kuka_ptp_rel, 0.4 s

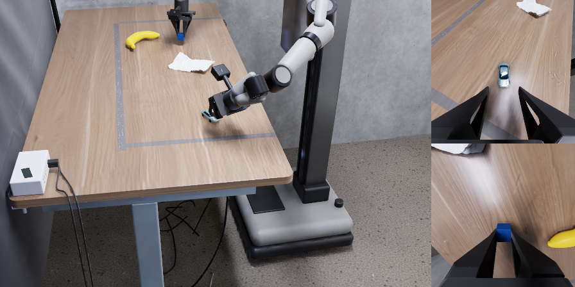R joints -41 55 -48 -123 10 71 -51, 465 -166 49, 7 16 -99, 90 -43 -1, 24. L joints -14 73 -12 -60 38 -24 -88, 446 489 57, 26 -70 -66, -93 -37 2, 55. Torso joints 705. Base. Camera 725 1798 806, -17 -82 -55, -98 20 0

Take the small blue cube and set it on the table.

R: PTP_REL {A1 0.82, A2 -0.44, A3 -0.26, A4 0.87, A5 -0.59, A6 -0.77, A7 0.59}
R: GRIP(0.0)
L: PTP_REL {A1 0.10, A2 0.11, A3 -0.61, A4 -2.03, A5 -1.43, A6 -0.03, A7 3.19}
L: GRIP(56.2)
